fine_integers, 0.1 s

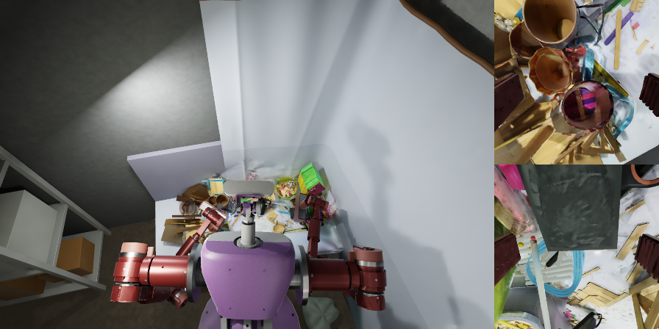R 524 -281 57, 19 16 -97, -98 13 -17, 92. L 447 194 203, 39 -6 -92, -52 -84 -17, 92. Camera -178 -13 1631, 56 3 -83, 3 -100 -1
52413,-28070,5688,-19263,21582,-149,9200,44654,19424,20263,-28945,8681,-6200,9200

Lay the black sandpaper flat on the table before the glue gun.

52718,-28188,4884,-19049,21392,205,9200,44653,19430,20259,-28945,8680,-6197,9200
